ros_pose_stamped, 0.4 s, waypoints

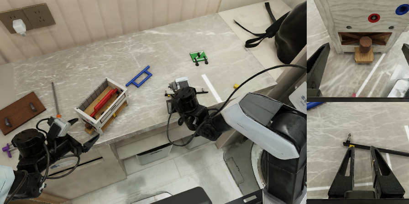R 447 -198 43, 85 -6 -52, -5 -100 2, 23. L 415 143 46, 56 -73 -39, -79 -61 0, 100. Camera 81 10 675, 49 -16 -85, -31 -95 0
right_pose: {position: {x: 0.4466, y: -0.1982, z: 0.0429}, orientation: {x: 0.870, y: -0.019, z: 0.491, w: 0.021}}
right_gripper: {position: 0.0225}
left_pose: {position: {x: 0.4151, y: 0.1433, z: 0.0460}, orientation: {x: 0.748, y: -0.368, z: 0.495, w: 0.247}}
left_gripper: {position: 0.1005}

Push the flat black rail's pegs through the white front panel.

right_pose: {position: {x: 0.4447, y: -0.1820, z: 0.0391}, orientation: {x: 0.865, y: -0.076, z: 0.494, w: 0.046}}
right_gripper: {position: 0.0234}
left_pose: {position: {x: 0.4157, y: 0.1444, z: 0.0461}, orientation: {x: 0.748, y: -0.368, z: 0.495, w: 0.245}}
left_gripper: {position: 0.1007}
